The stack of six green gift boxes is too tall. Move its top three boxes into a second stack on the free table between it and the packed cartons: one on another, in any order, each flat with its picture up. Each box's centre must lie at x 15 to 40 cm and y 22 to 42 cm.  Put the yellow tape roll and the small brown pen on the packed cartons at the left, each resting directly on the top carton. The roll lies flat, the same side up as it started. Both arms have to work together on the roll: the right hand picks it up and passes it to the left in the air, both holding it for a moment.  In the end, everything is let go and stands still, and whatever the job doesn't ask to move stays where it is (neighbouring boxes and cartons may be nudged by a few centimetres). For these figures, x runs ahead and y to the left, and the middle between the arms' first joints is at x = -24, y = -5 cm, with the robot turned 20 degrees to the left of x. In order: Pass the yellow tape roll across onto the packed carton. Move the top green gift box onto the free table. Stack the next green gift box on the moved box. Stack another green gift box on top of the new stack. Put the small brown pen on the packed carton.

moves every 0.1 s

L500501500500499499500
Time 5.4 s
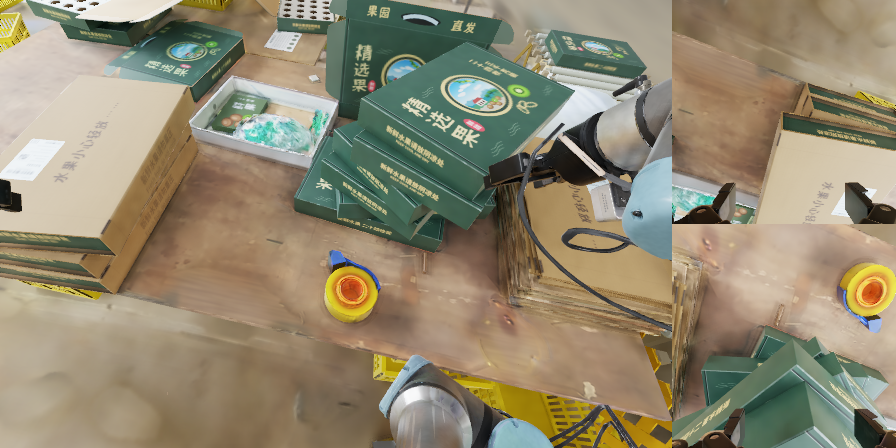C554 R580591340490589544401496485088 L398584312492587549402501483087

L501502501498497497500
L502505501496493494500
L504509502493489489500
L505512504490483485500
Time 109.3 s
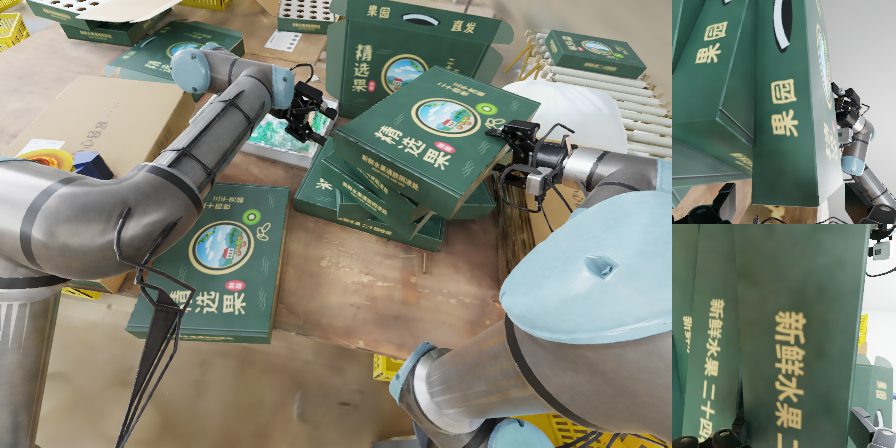C554 R596614392450544575465411529080 L510616398589527463521404481087

R495497499
R495497499500499499490
R496497500
R496497500
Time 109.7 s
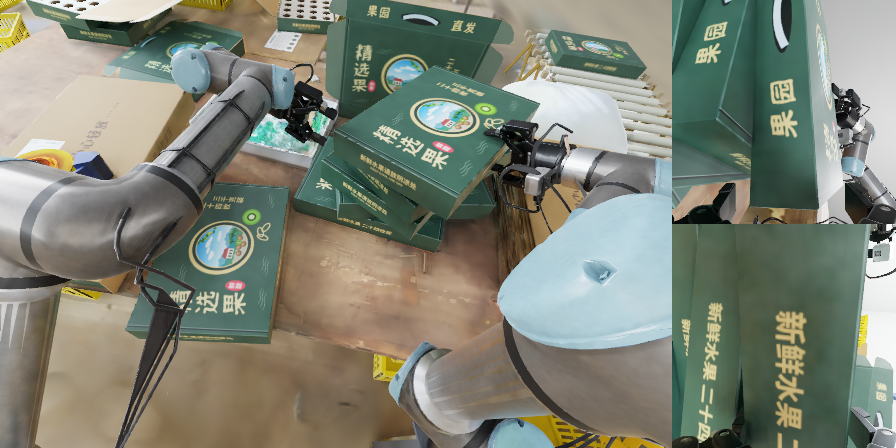C554 R596614392450544575465411529080 L510616398589527463521404481087

R498497500
R498497500
R499497500
R499497500
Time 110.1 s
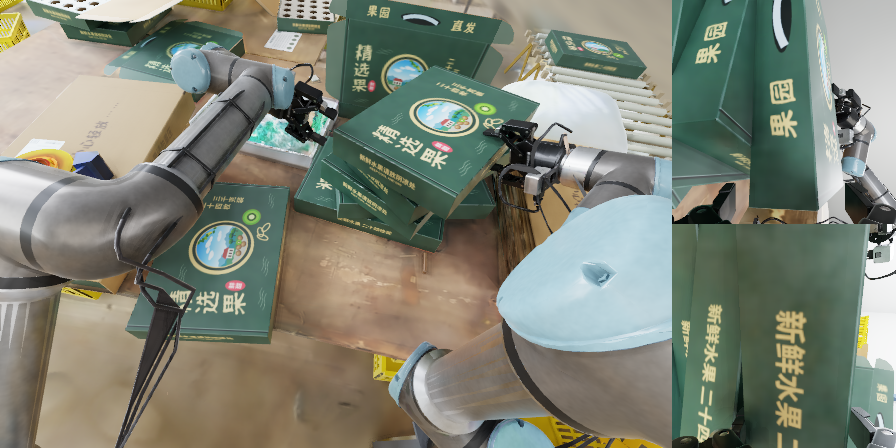C554 R595614392450544574465411529080 L510616398589527463521404481087

R499497501
R499497501
R499497501
R499497501
R500497500
R500497500
R500497500
R500497500 L505502498
R500497500 L510503495
R500497501 L513504494
R500497501 L517503492
R500497501 L519502491
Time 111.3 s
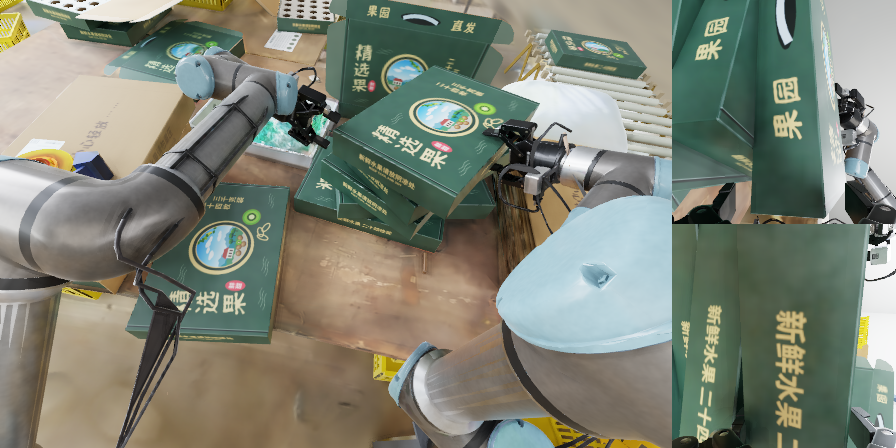C554 R595614392450544574465411529080 L513617397589527463521404481087

R500497501 L521502490
L521502490
L519501491
L517501491
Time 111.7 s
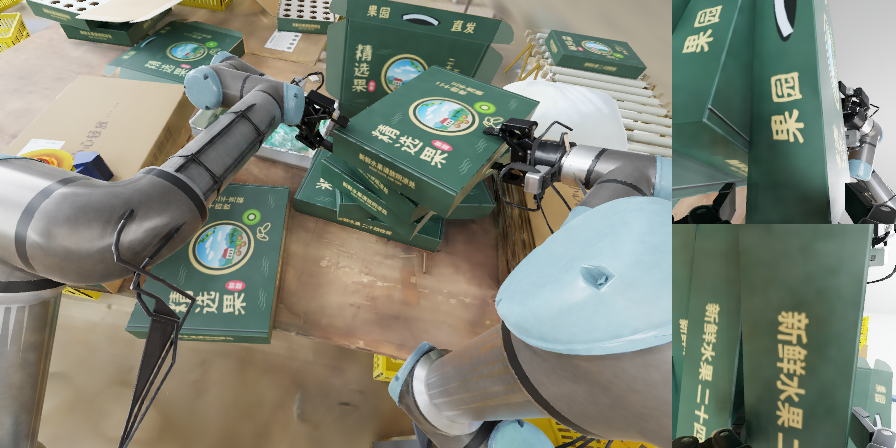C554 R595613392450544574464411529079 L517619395589527463521404481087

L516501492500500500500
L514501493
L512500494
L508499496500500500460
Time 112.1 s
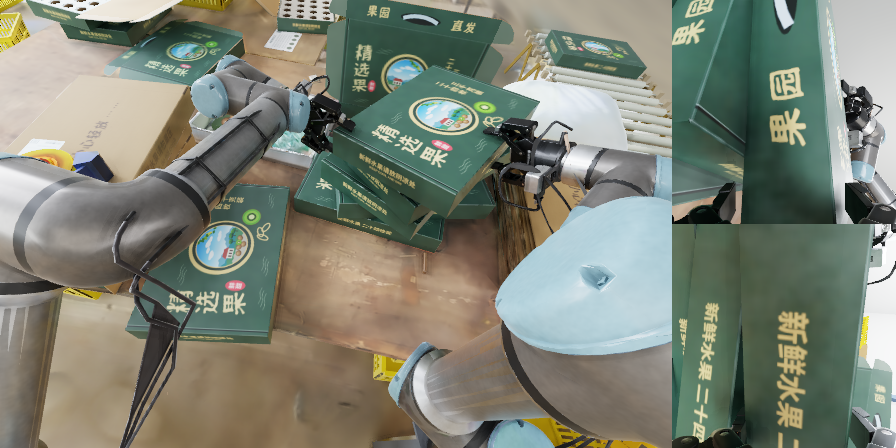C554 R595613392450544575464411529079 L520619393589527463521404481087

L506498497500500500460
L503498498500500500460
L502497499
L501499498500500501460
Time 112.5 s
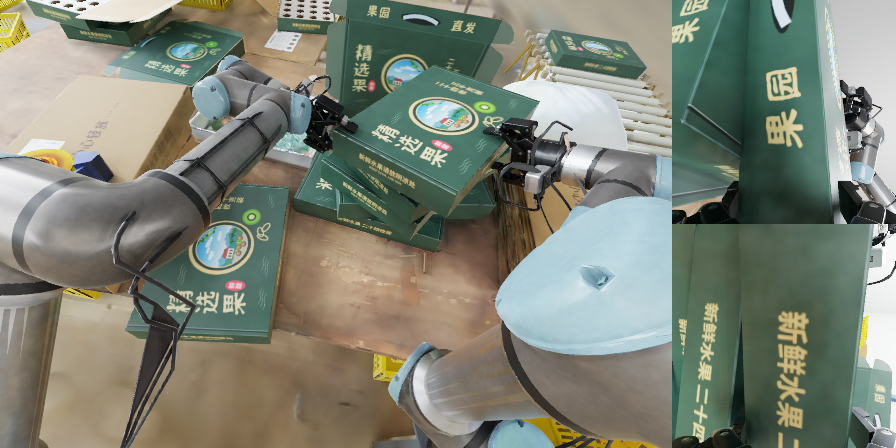C554 R595613392450544575464411529079 L521619393589527463521404481078

L501499498500500501460
L501499498500500501460
L501499498
L501499498
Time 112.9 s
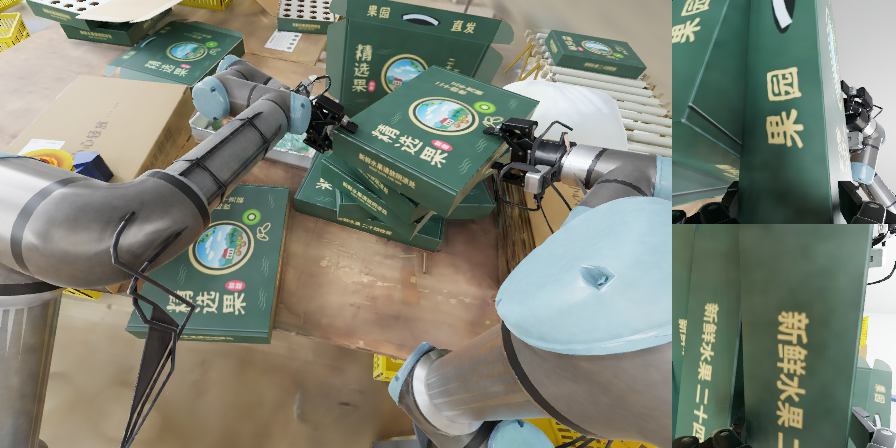C554 R595613392450544575464411529079 L521619393589527463521404482078

L501499498
L501499499
R499500499501500501490 L499496498501500501490
R497499498 L498493497
R496499497502500502490 L497491496502500502490
R496498497 L496490497503500502490
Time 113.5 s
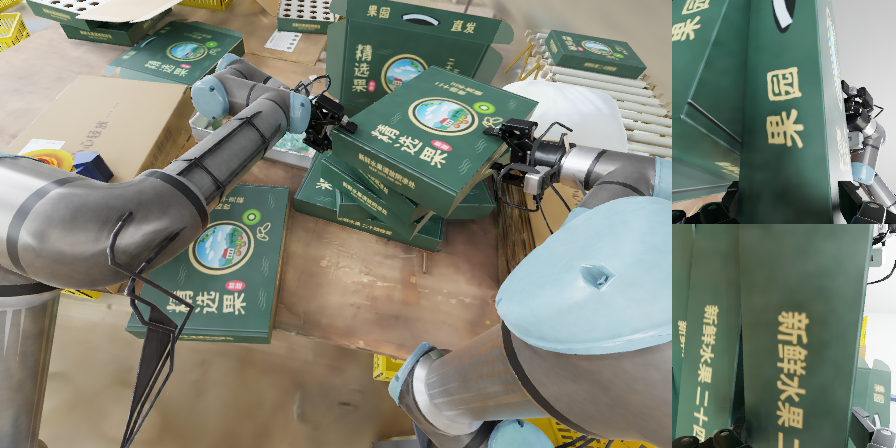C554 R594613392450543575465411528079 L521619393589528464523404482078

R495497497502500502490 L496489497503500502490
R495496497502500502490 L496488497503501502490
R496496497502500502490 L497488497503501501490
R496496497502500502490 L497488497503501501490
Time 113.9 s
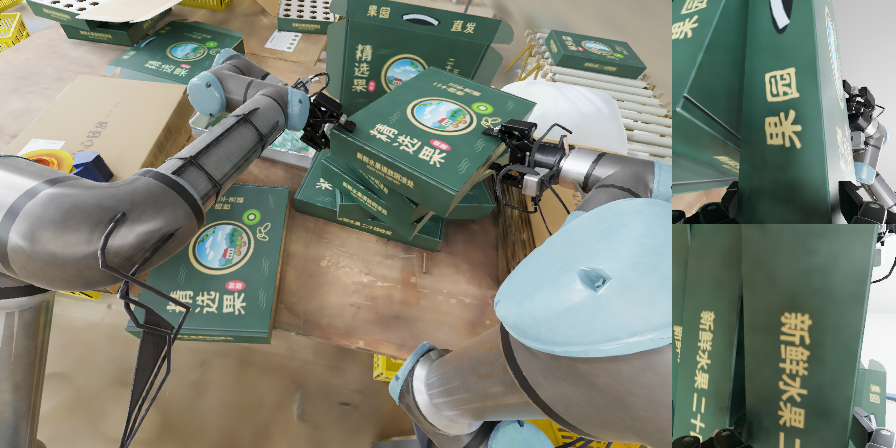C554 R593613391449541575467410527078 L519617392588530464525405480079

R496497498 L497488498503500501490
R496497498502500501490 L498488498503500501490
R496497498 L498488498503500501490
R497498498502500501490 L498489498
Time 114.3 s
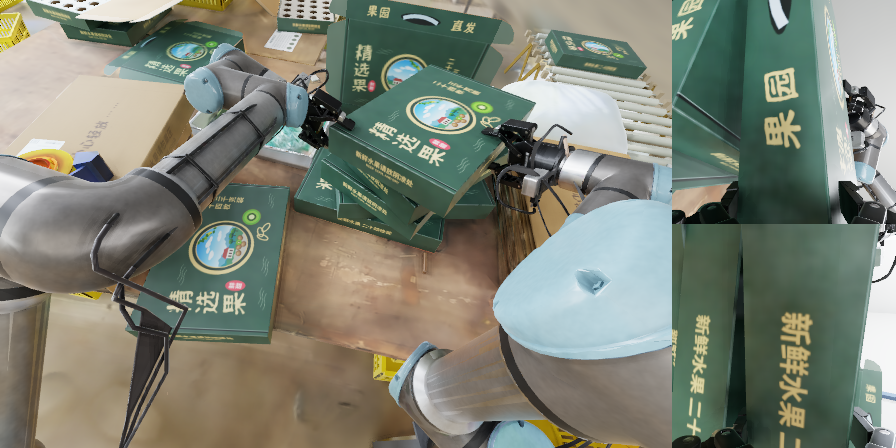C554 R593612391448540576468409526078 L519616392588532464526406479079

R497498498 L499490498
R497498498 L499490498
R497498498502500501490 L499490498502500500490
R498498499 L499490498
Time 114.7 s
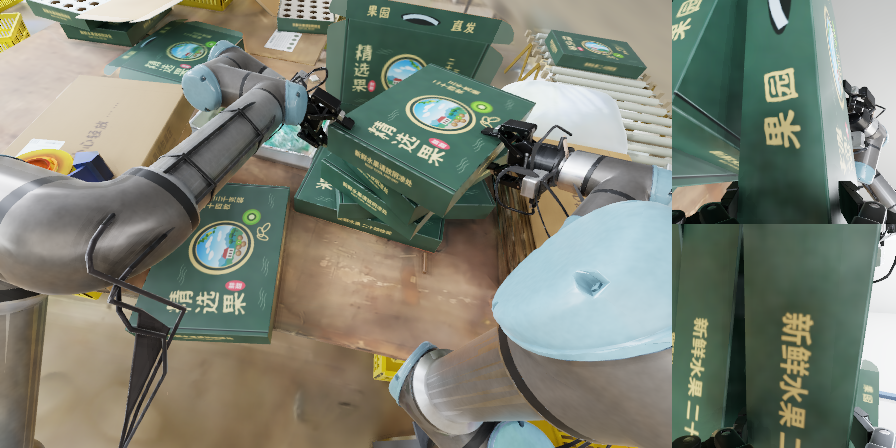C554 R592612390448539576469408525078 L518615391587533464526406478079

R498498499 L499490498502500500490
R498498499 L499490498
R498499499501500501490 L499490498503500501490
R498499498 L499491498
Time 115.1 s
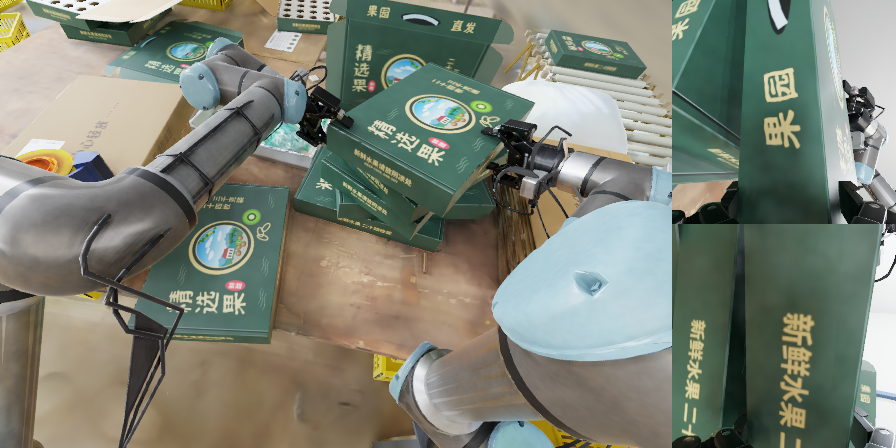C554 R592611390448538577469408524077 L518614391587534465527406478079

R498499498 L499491498
R498499498501500501490 L499491498
R498498499 L500491498
R498499499 L500492499
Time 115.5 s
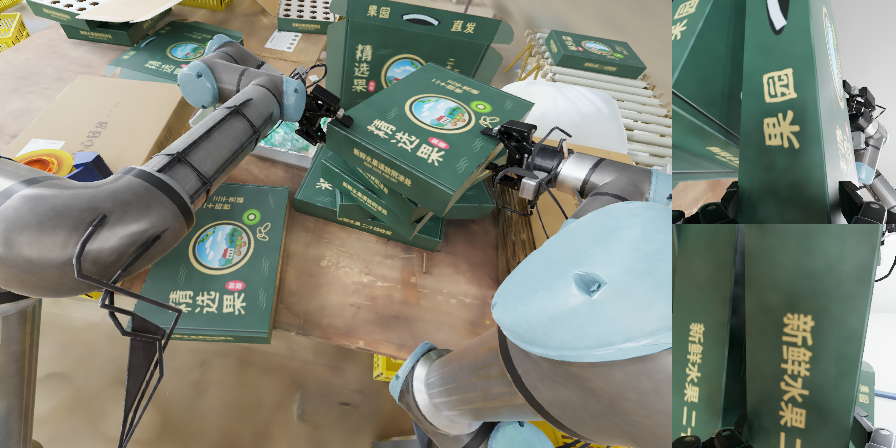C554 R591611390448537577470408524077 L517613391587535465528407477079

L500493499
L501493499
L501493499
L501493499
L501494499
L501494499
L501494499
L501494499
L501494499
L501494499
L501494499
L501494499
R495499498501499500490 L497494495
R490499497 L492494492502499500490
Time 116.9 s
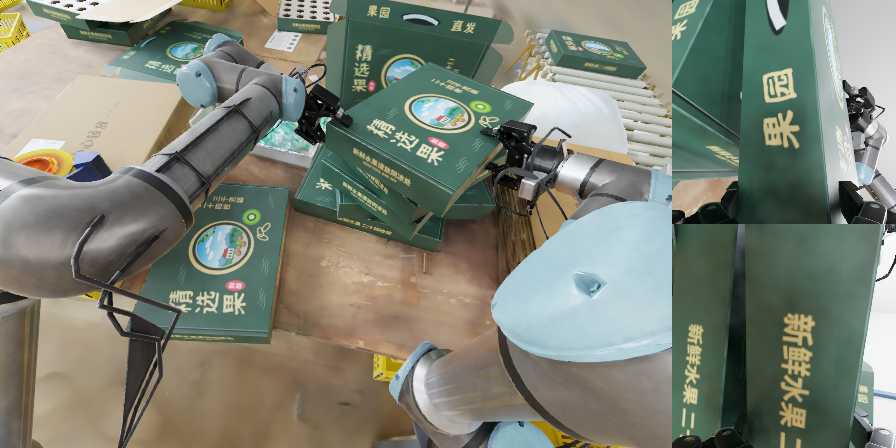C554 R591611389447536577471407524077 L517613391587535465528407477079

R486499496501497500490 L488494488502498500490
R484499495501497500490 L486494487502497500490
R483499495501496500490 L485494486501497500490
R481500494500496500490 L484495485501497499490
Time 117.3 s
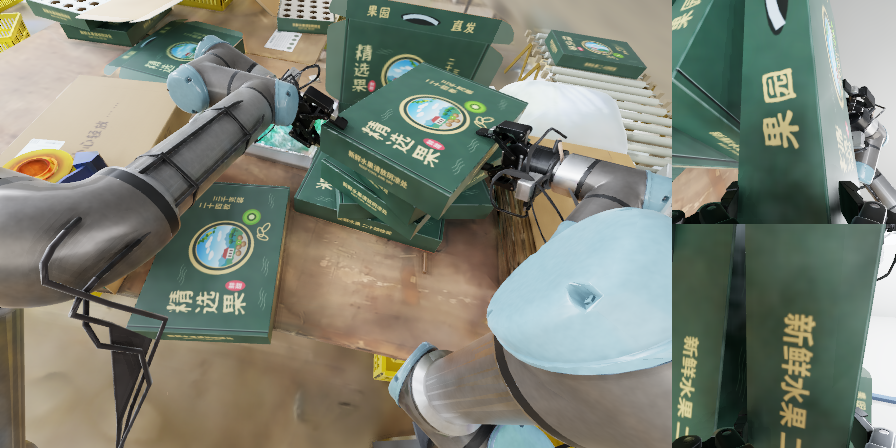C554 R588611389446536576471407523077 L514613388587535467529407477079

R480500494500496500490 L483495485501497499490
R480500494500496500490 L482495484501497499490
R479499494500496500490 L482494484501496499490
R479499494500496500490 L482494484501496499490
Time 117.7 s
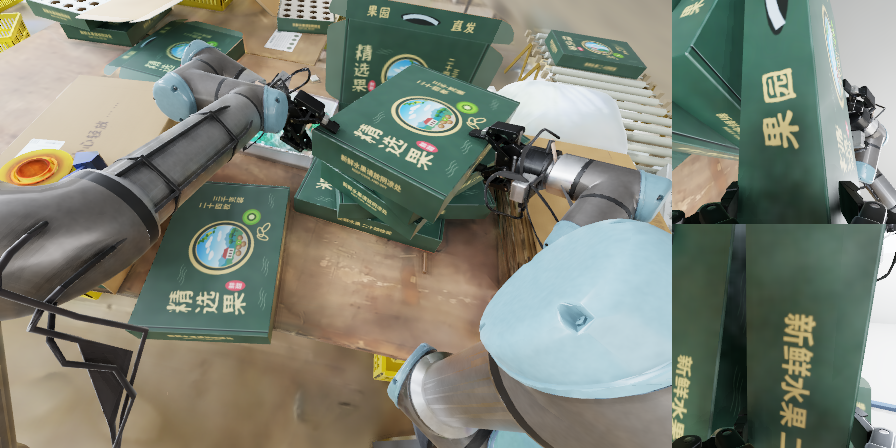C554 R583611387443536574470407522077 L509613384588535470530407478079

R479500493501496500490 L482494484501496499490
R481500494501496500490 L484494486501497500490
R481500494501496500490 L484495485502497500490
R480500494500496500490 L483495485502497500490
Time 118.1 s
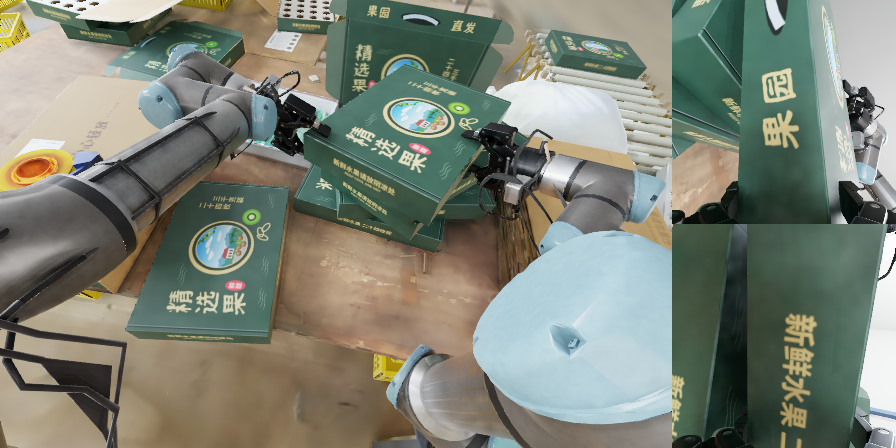C554 R579611386441535573469407521077 L505613381589535472530407479079

R480500494500496499490 L483495485502497500490
R479500494500496499490 L482495484501497499490
R479500494500496499490 L482495484501496499490
R479500493500496500490 L482495484501496499490
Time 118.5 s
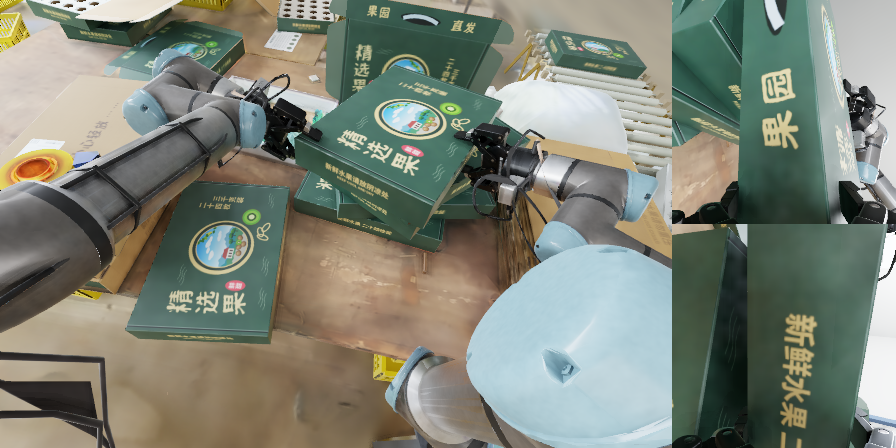C554 R574611385439536571469407520077 L500613377590536475531407480079

R479500493500496500490 L482495484501496499490
R479500493500496500490 L482495484501496499490
R478500494501496500490 L482495484501496500490
R478500494501496500490 L482495484501497500490
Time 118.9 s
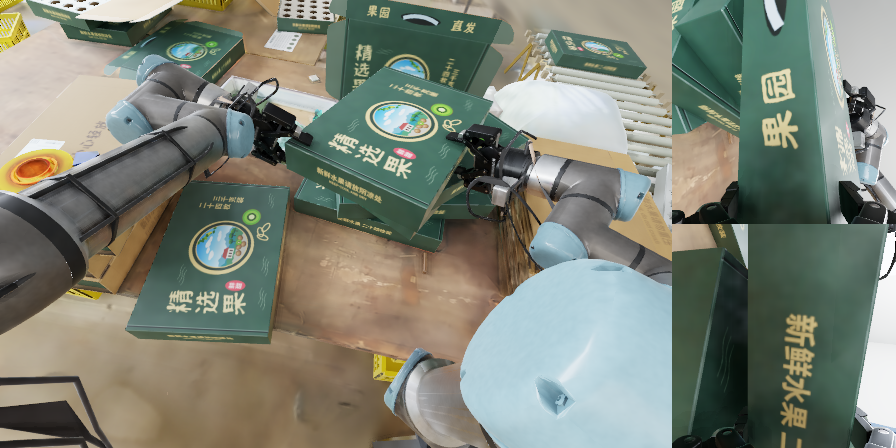C554 R569611383437536569468407519077 L496613374591535478532407481079

R478500494501496500490 L482495484501497500490
R478500494501496500490 L482495483502497500490
R478500493500496500490 L482495483502496499490
R477499493500496500490 L482495483502496499490
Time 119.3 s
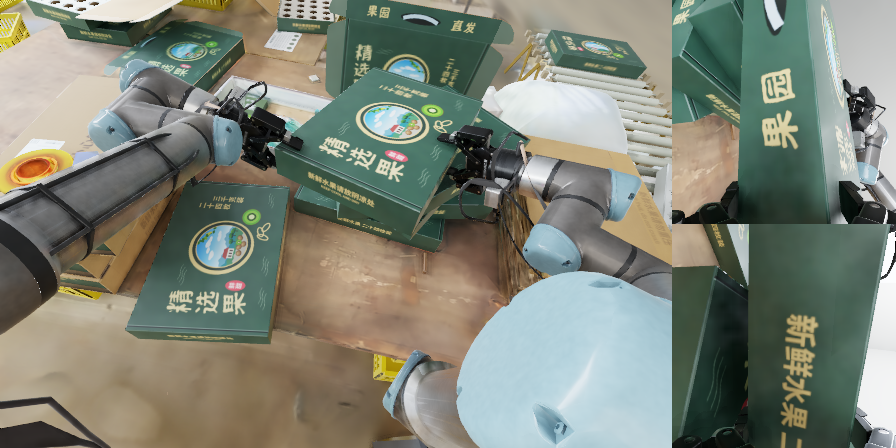C554 R564611382435535567468407518077 L491613370591536481533407482079

R477500493500496500490 L482495483502496499490
R478500493500496500490 L482495484501496499490
R478500493500496500490 L482495484501496500490
R478500494500496500490 L482495484501497500490
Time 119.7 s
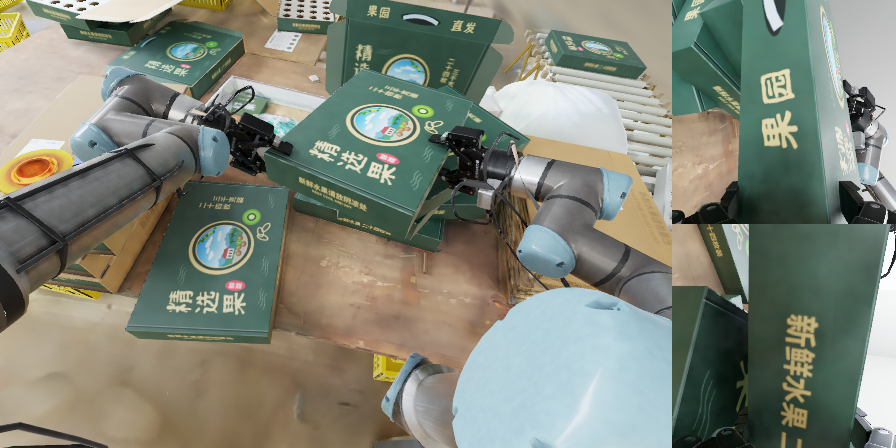C554 R559611380433535565467407517077 L486612366592536484533407483079

R477500494500496500490 L482495484501497500490
R477500494500495500490 L482496484501497500490
R477500493500495499490 L482496484501496499490
R477500493500495499490 L482496483502496499490
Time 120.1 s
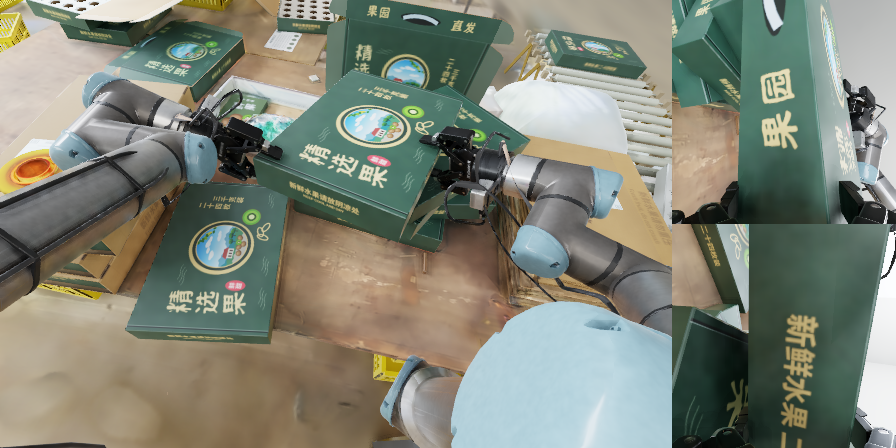C554 R554611379430535562467407516077 L482612362592536487534407484079

R477500493500496500490 L482496483501496499490
R477500493501496500490 L482496483501496500490
R477500493501496500490 L482496484501496500490
R477500493501496500490 L482495484501496500490
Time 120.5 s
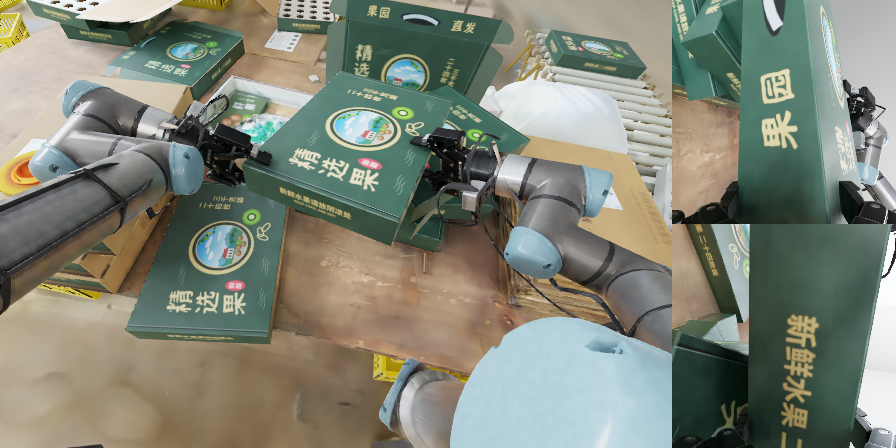C554 R549611378428535560466407514077 L477612358593536490534407485079

R477500494501496500490 L482495484502496500490
R476500494500496500490 L482496484502496500490
R476500494500495500490 L482496484502496500490
R476500493500495500490 L482496484501497500490
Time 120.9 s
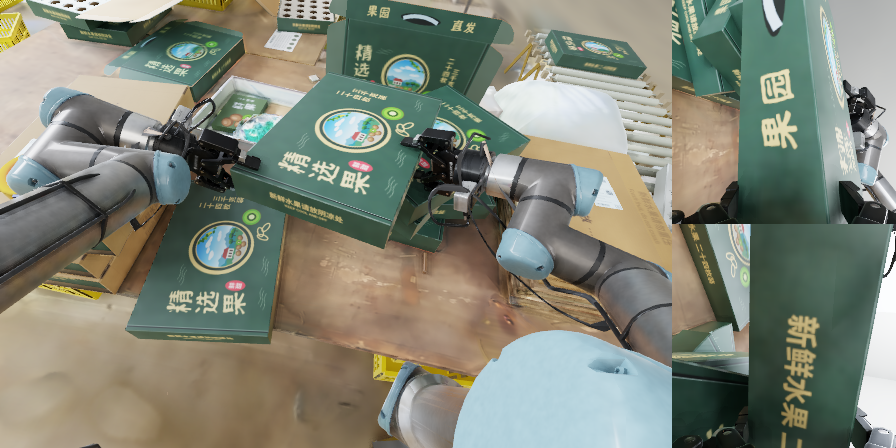C554 R544611376426535558466407513076 L473612355593536494535407486080

R476501493500495500490 L482497483501497500490
R477501493500496500490 L482497484501497499490
R476500493500496500490 L482497483501496499490
R476501493500496500490 L482497483501496499490
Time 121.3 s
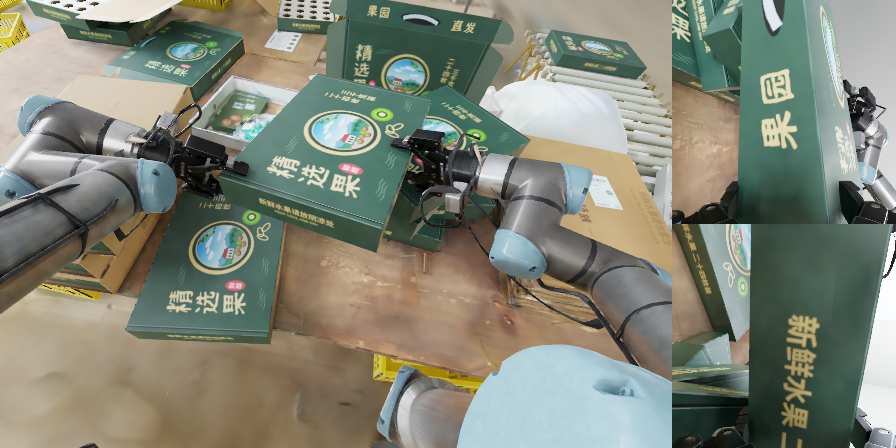C554 R539611375424535555465407512076 L468612351593536496535407487080

R476501493500496500490 L482496483501496500490
R476501493500495500490 L482496484501496500490
R476501494500495500490 L482496484501496500490
R476501494500495500490 L482496484502496500490
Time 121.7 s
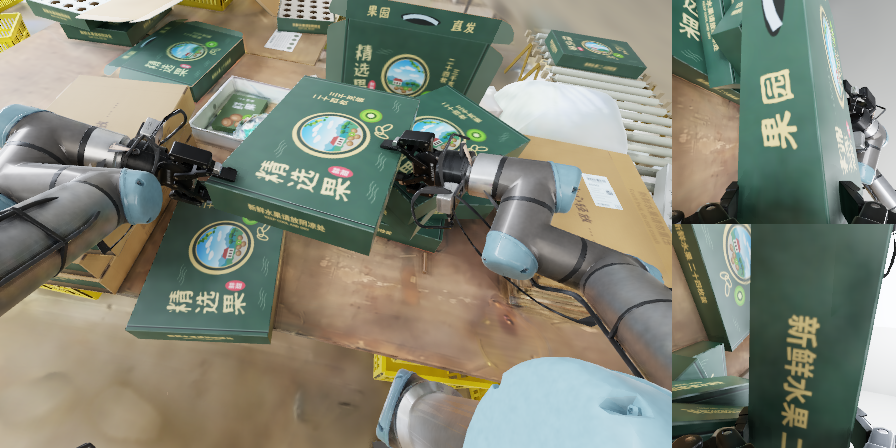C554 R533611373422535552465407511076 L464612347593536499536407489080

R476500494500495500490 L482496484502496500490
R476500494501496499490 L482496484502496500490
R476500494501496499490 L482496484502496500490
R476500494501496499490 L482496484501496500490
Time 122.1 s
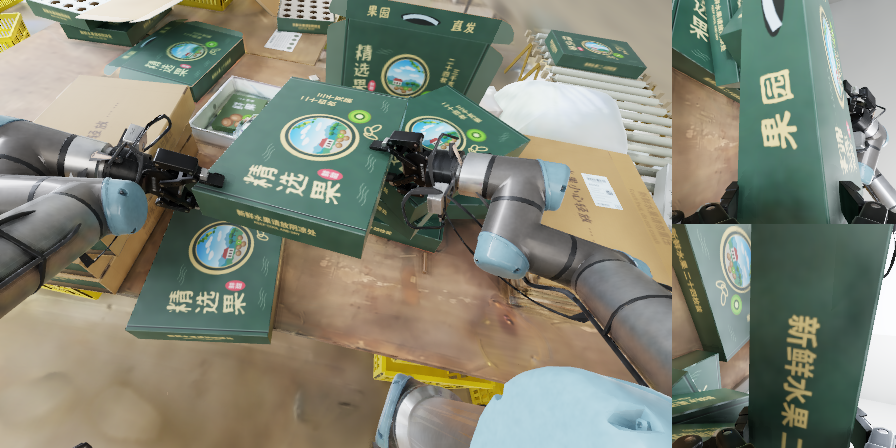C554 R528611372421535550465407509076 L459612343593536503536407490080

R475501493500496500490 L482497484501496500490
R475501493500496500490 L482497484501496500490
R475501493500495500490 L482497484501496500490
R475501493500495500490 L482497484501496500490
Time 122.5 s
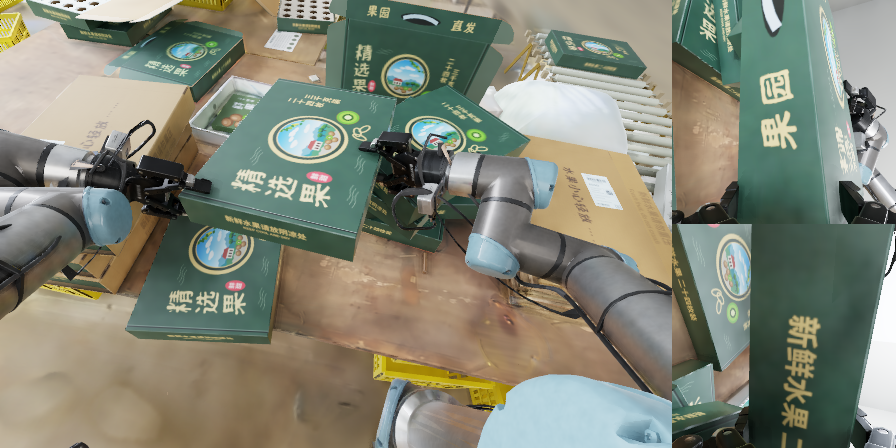C554 R522611371419535547464407508076 L454612340593536506537407491080

R475501493500495500490 L482497484501496500490
R475500493501495500490 L482497484501496500490
R475500493501495500490 L482497484501497499490
R475500493501495500490 L482497484502497499490
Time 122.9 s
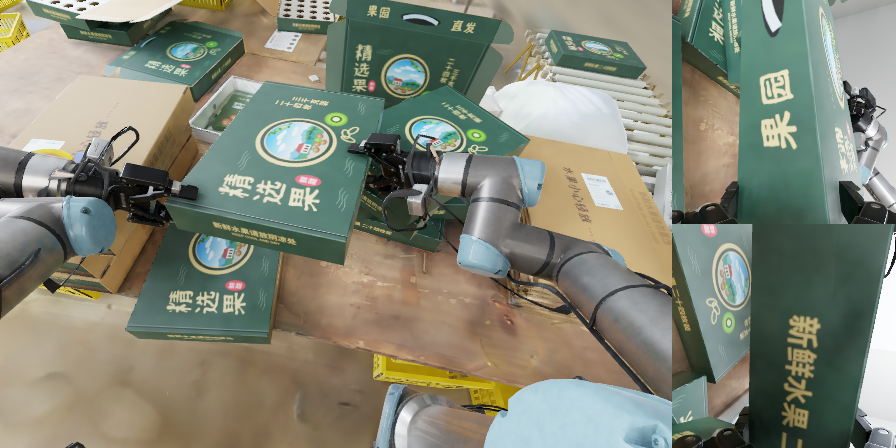C554 R517611369418535544464407507076 L450612336593537509537408492080

R474500493501496500490 L482497484502496499490
R474500494500496500490 L482497483501496500490
R474500494500496500490 L483497483501496500490
R474501494500496500490 L483497484501496500490
